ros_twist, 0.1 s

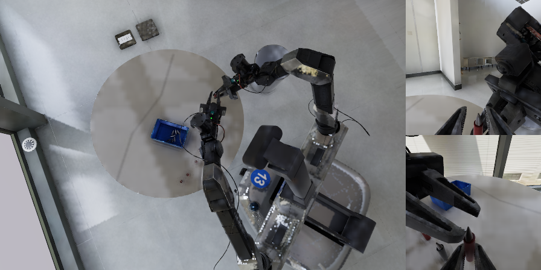R 445 -179 521, 52 62 -58, 77 -64 0, 10. L 446 -164 565, 37 -91 -21, -93 -38 0, 22. Camera 313 165 1508, 9 -16 -98, -86 -51 0

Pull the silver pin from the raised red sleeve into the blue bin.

right_twist: {linear: {x: 0.000, y: 0.000, z: 0.000}, angular: {x: 0.00, y: 0.00, z: 0.00}}
right_gripper: {position: 0.000}
left_twist: {linear: {x: 0.016, y: -0.018, z: -0.007}, angular: {x: 0.00, y: 0.00, z: 0.00}}
left_gripper: {position: 0.020}
